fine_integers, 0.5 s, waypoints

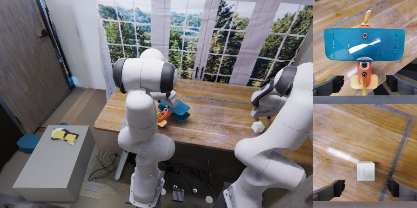R 500 -421 118, 0 0 -100, 35 -94 0, 78. L 433 233 194, 14 -11 -98, -53 -85 2, 77. Camera -477 111 1025, 73 14 -67, 19 -98 0
49974,-42104,11754,-30882,-5556,-55,7770,43337,23310,19437,29474,-8438,2470,7713

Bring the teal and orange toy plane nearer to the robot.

49932,-42084,11833,-30974,-5609,17,7777,42476,23552,20437,29725,-8336,2467,7800
